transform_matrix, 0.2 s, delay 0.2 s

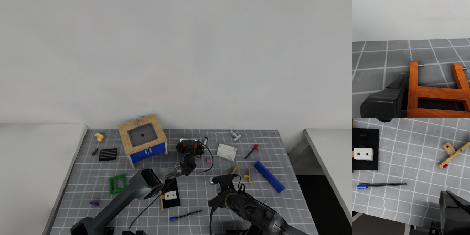R 146 -210 172, 33 8 -94, 21 -98 -1, 0. L 490 -108 14, 85 -13 -50, -15 -99 0, 95. Camera -78 -27 965, 63 1 -78, 1 -100 0
right matrix: 0.921 0.209 0.330 0.146 0.194 -0.978 0.077 -0.210 0.338 -0.006 -0.941 0.172; gripper: 0.000
left matrix: 0.499 -0.154 0.853 0.490 -0.075 -0.988 -0.135 -0.108 0.863 0.003 -0.505 0.014; gripper: 0.095

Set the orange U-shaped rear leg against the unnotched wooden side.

right matrix: 0.921 0.209 0.329 0.146 0.194 -0.978 0.077 -0.210 0.338 -0.007 -0.941 0.172
left gripper: 0.053
